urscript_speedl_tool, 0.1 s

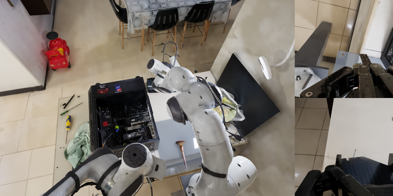R 236 983 784, 64 74 22, 33 0 -94, 70. L -2 813 122, 9 99 4, -44 0 90, 0. Camera 1041, 0 85 53, 100 0 0

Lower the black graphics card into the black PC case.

speedl(in_tool([0.080, -0.004, -0.103, 0.00, 0.00, 0.00]), a=5) # right
rq_move(52) # right
speedl(in_tool([0.000, 0.000, 0.000, 0.00, 0.00, 0.00]), a=5) # left
rq_move(255) # left
